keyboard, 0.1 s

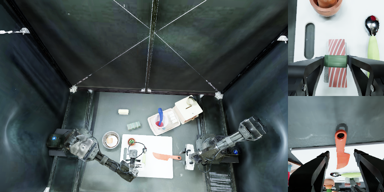R 288 1194 108, -34 94 4, -13 0 -99, 41. L -33 1223 88, 3 88 47, 100 0 -5, 38. Camera 1257, 3 91 42, 100 -3 0

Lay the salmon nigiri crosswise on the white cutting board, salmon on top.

L> x13
